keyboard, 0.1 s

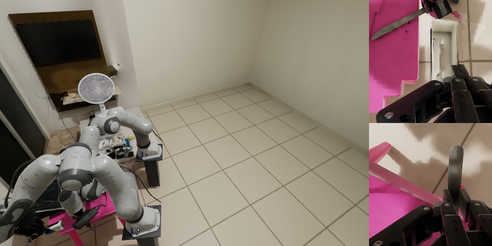R -623 1225 512, 3 100 -2, -58 0 -82, 13. L -753 1074 413, 41 89 19, 42 -1 -91, 2. Camera 1240, 0 62 79, 100 0 0

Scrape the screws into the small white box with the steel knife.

R> d1 x13 L> x2
